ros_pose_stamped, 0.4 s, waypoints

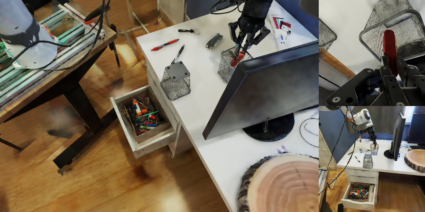R 566 460 147, 22 -45 -87, 80 60 -10, 19. Camera 680 -92 681, -30 35 -89, 75 67 1
pose: {position: {x: 0.5662, y: 0.4597, z: 0.1474}, orientation: {x: 0.421, y: 0.869, z: -0.158, w: 0.205}}
gripper: {position: 0.0192}

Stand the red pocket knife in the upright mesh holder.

pose: {position: {x: 0.5719, y: 0.4539, z: 0.1125}, orientation: {x: 0.422, y: 0.869, z: -0.150, w: 0.210}}
gripper: {position: 0.0000}
